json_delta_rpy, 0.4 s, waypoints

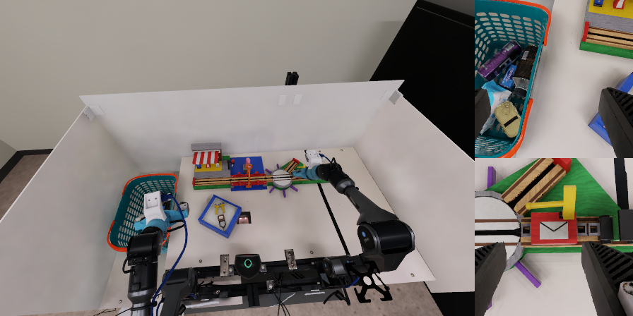R 395 -273 118, 52 0 -86, 0 -100 -1, 62. L 213 326 225, 70 12 -71, 17 -99 1, 89. Camera -68 77 866, 62 -3 -79, -7 -100 -1

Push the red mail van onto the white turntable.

{"right": {"position": {"x": -1.1, "y": -2.6, "z": -4.8}, "rotation": {"roll": -0.3, "pitch": 1.3, "yaw": -0.5}, "grip": 0.68}, "left": {"position": {"x": -1.0, "y": 0.4, "z": -0.1}, "rotation": {"roll": 0.0, "pitch": 0.9, "yaw": -0.1}, "grip": 0.97}}
